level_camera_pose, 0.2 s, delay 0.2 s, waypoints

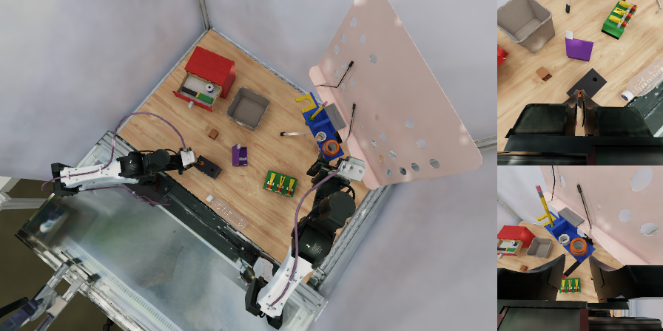R 240 653 121, 33 25 91, 94 0 -34, 50. L -195 957 166, 85 48 20, 23 0 -97, 4. Camera 1087, 1 99 15, 100 -1 0
R560663280533525591594500466050 L451739291585548520523500403004

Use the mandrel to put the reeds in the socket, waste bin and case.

R545661282517527595598498483042 L451725291585549521524499403000
